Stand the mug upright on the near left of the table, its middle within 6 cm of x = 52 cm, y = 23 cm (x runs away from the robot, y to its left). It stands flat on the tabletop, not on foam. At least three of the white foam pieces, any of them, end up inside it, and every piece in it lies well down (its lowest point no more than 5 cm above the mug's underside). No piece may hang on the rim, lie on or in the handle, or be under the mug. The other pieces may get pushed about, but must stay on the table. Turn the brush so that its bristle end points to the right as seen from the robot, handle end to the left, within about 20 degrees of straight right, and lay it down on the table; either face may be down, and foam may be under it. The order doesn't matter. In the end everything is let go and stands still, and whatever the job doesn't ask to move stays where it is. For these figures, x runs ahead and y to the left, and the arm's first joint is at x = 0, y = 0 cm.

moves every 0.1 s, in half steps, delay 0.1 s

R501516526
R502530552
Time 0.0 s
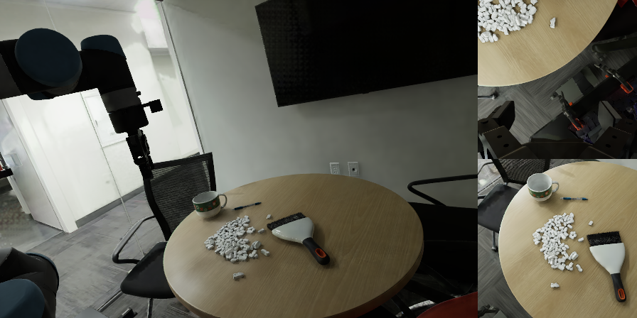C515 R437539398503600500529500404085

R501556598
R502578634
R500596662
R499608680
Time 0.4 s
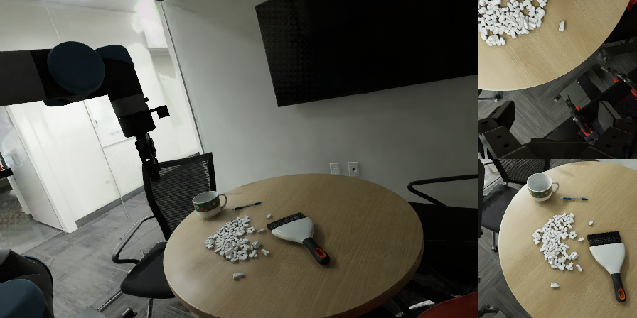C515 R437546410503600501529500404085

R499614688500500502500
R499616694
R499618696
R499618696
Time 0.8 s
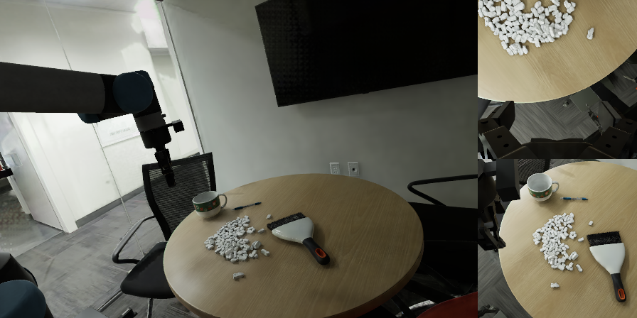C515 R438557430502600501529500404085

R499618696498500502500
R499618696
R499620696
R501620696
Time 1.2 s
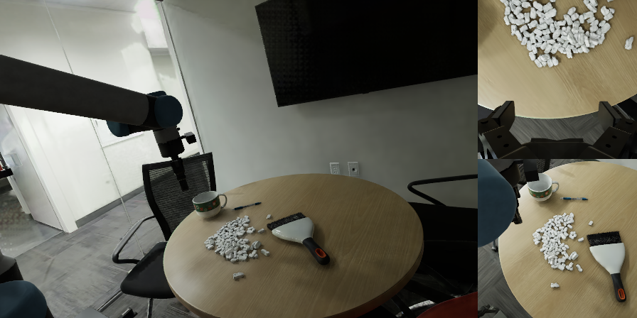C515 R438573456502600500529500404085

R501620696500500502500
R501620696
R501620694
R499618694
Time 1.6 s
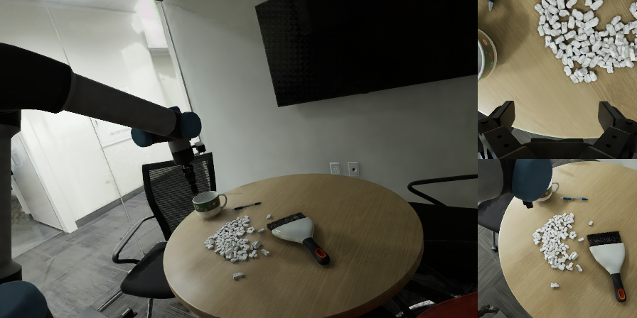C515 R439586480501600500529500404085

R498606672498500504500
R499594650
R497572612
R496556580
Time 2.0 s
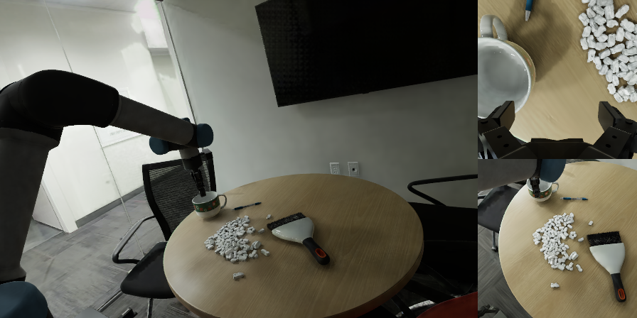C515 R439598501500600500529500404085

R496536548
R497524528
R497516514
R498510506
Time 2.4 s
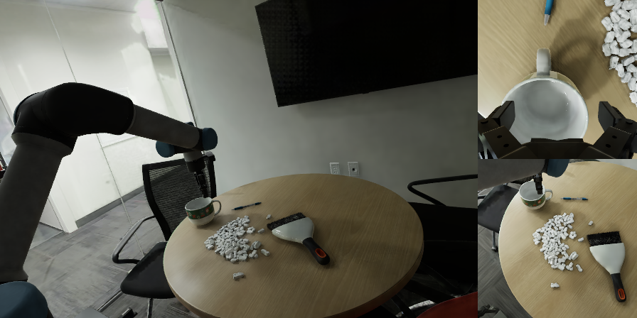C515 R439602507500600500529500404085

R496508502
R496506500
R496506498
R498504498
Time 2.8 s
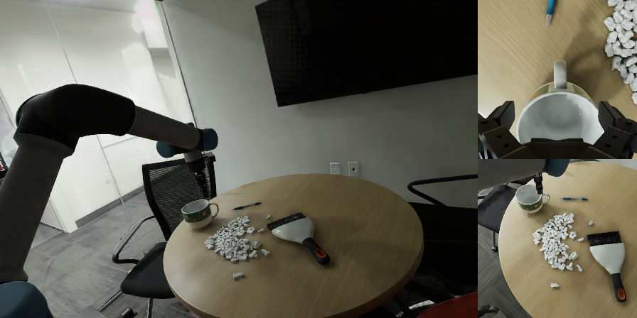C515 R439602507500600500529500404085

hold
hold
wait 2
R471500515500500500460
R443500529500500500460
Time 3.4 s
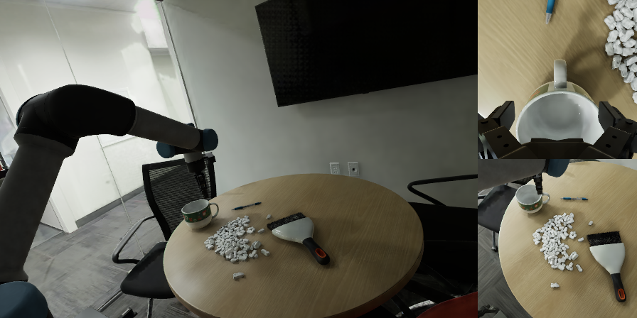C515 R439602507500600499529500404085

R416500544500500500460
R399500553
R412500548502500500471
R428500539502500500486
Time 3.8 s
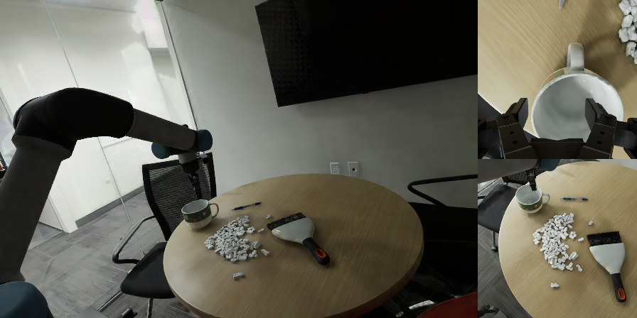C515 R430603511500600499529499404052

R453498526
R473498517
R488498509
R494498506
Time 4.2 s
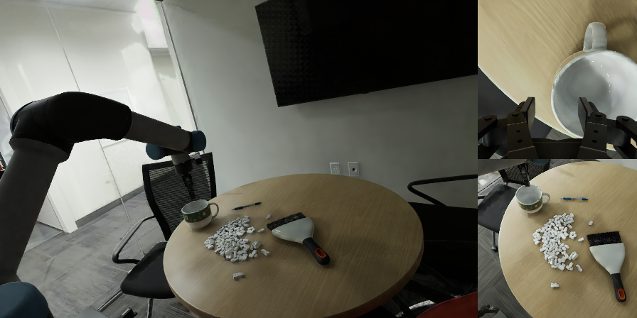C515 R423603515499600500529500404045

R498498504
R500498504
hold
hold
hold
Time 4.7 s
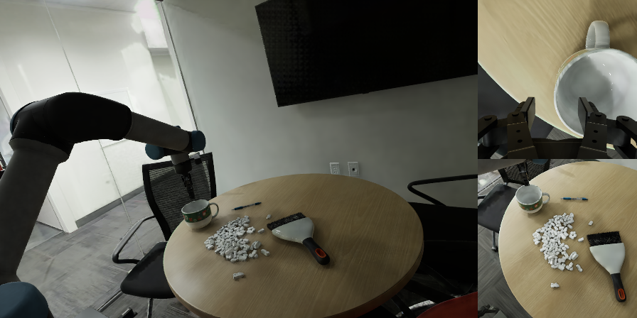C515 R423603515499600500529500404045

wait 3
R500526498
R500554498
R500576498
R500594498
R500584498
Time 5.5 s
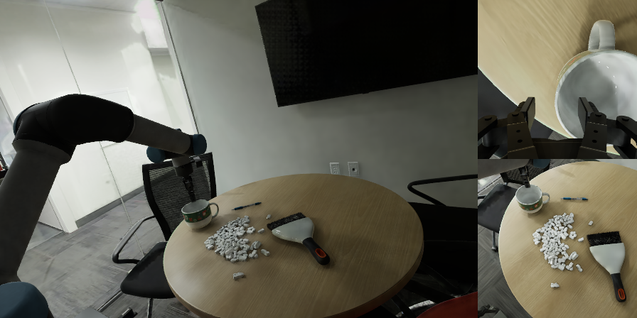C515 R423609516500600500529500404045

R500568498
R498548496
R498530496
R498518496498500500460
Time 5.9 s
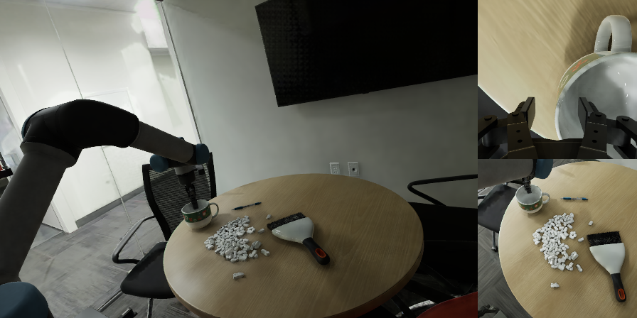C515 R423616516500600500529500404045

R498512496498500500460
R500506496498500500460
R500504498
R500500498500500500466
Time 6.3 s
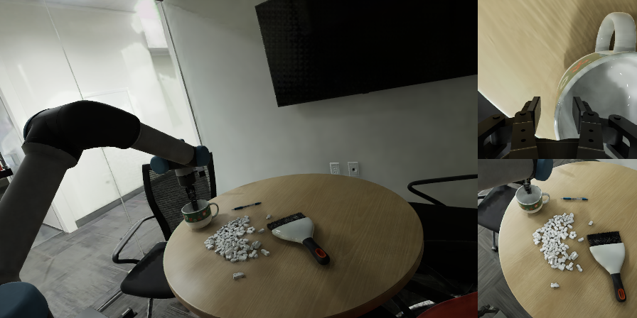C515 R423617515500600500529500404027

R500498498500500500481
R500476500500500500491
R500452500500500500491
R500436500500500500491
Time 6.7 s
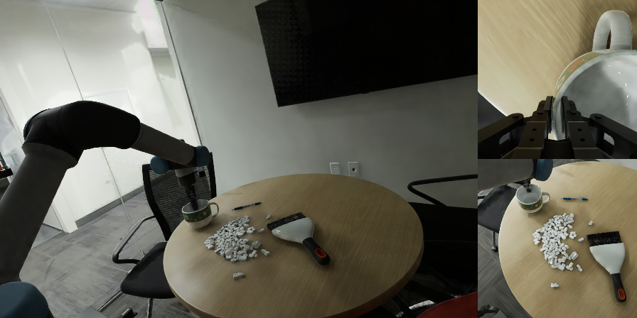C515 R423617515499600499529499404009

R502424502
R502428504
R502436504
R504450506
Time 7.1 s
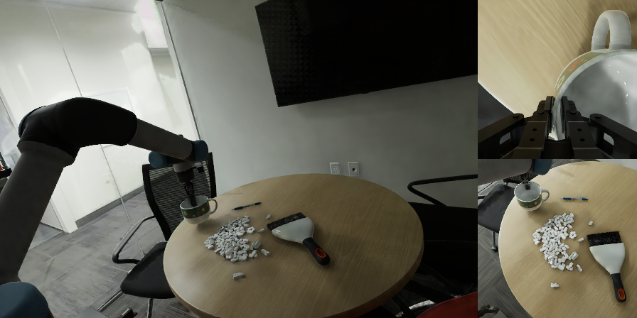C515 R423612514499600498529499404009

R504462506
R504470506
R504476506
R504478506
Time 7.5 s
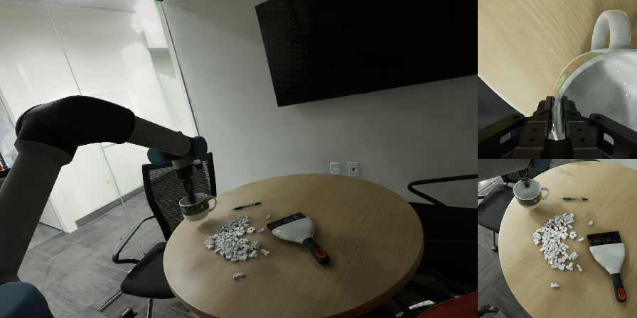C515 R423609514499600498529498404009

R504480506
R504480506
R502486506
R502490504
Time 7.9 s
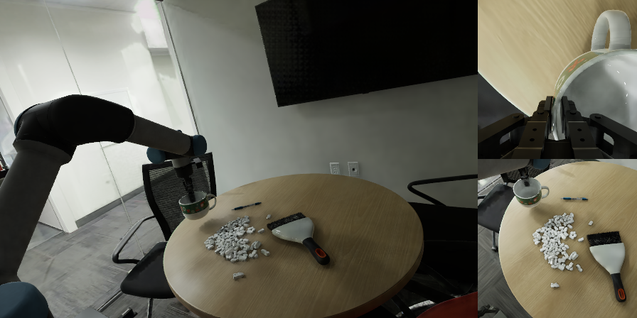C515 R423607515499600499529499404009

hold
hold
R500504498
R500506498
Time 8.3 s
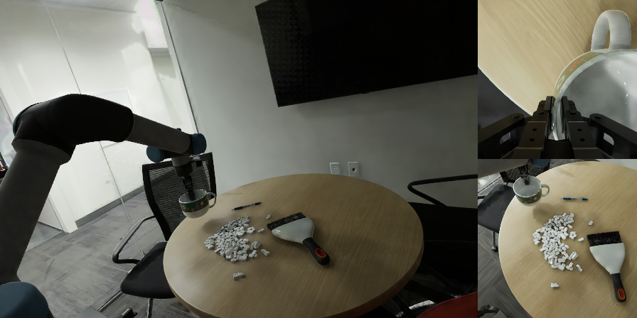C515 R423605515500600500529500404009

R500506498
R500506498
R488506465
R475504433
R454504380
R438500339
R432512323
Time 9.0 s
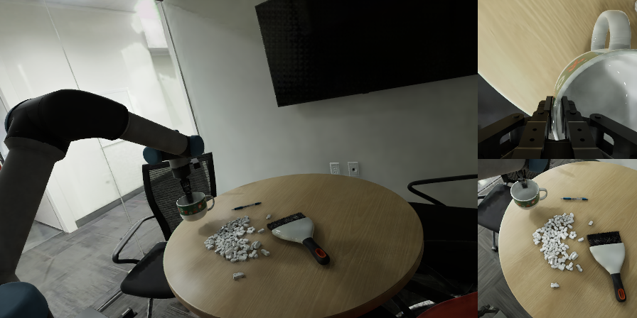C515 R420606508500600500529500404009

R431524320
R443548357
R457568394
R471564435
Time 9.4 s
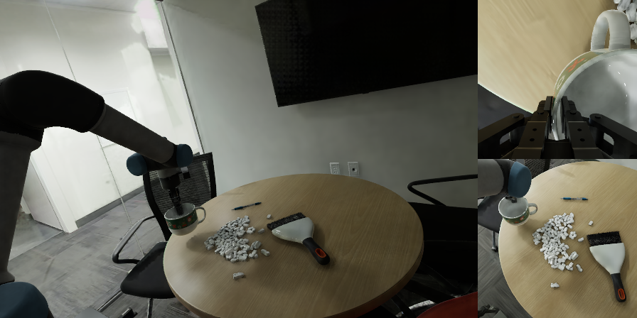C515 R412610487500600500529500404009

R484554463
R489538479
R492528490
R494520494500500500521
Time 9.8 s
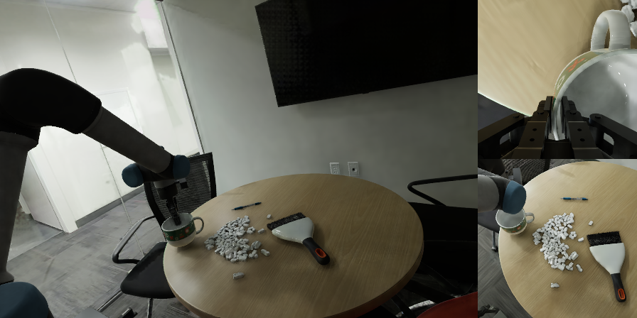C515 R411615483500600500529500404009

R496516496500500500521
R496512496500500500521
R496510496498500500521
R496510496498500500517
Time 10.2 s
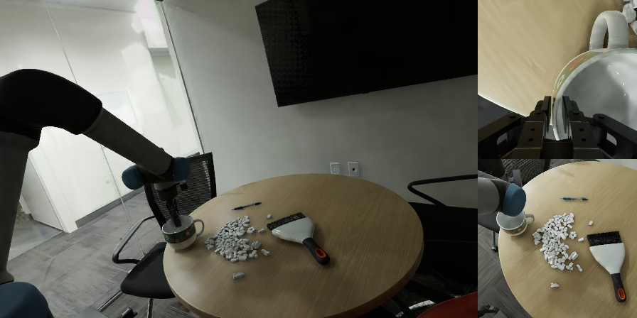C515 R411616483500600501529501404029

R496510496
R496508496
R496506496
R498504496
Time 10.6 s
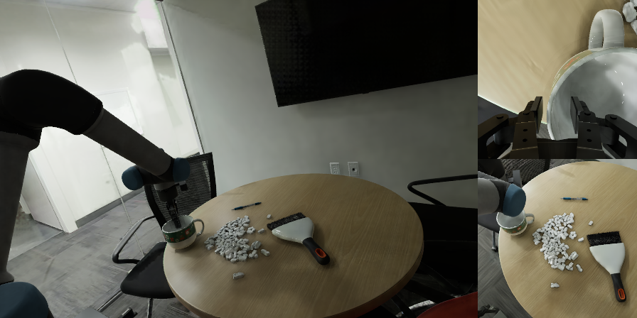C515 R410617482500600500529500404030

R498502498
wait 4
R500478500
R500458500
R502432502
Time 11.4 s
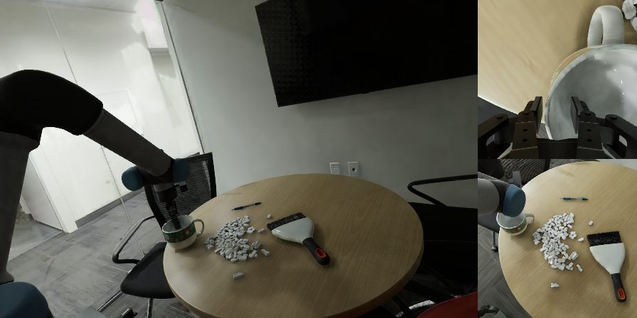C515 R410617481500600499529499404030

R502410504
R541408486502484500526
R580412466502468500526
R627436444502450500526
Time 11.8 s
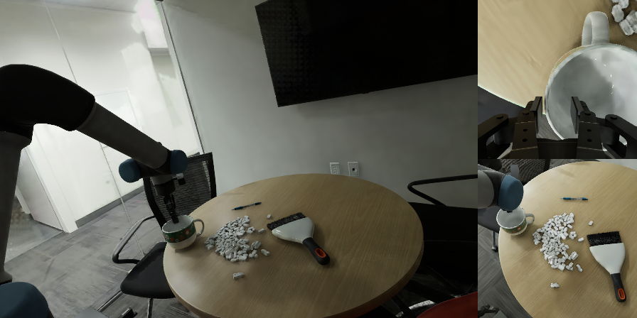C515 R412608480500600499532499405030

R664458426502436500526
R686478413502428500515
R697492405502424500500
R703504402502424500500
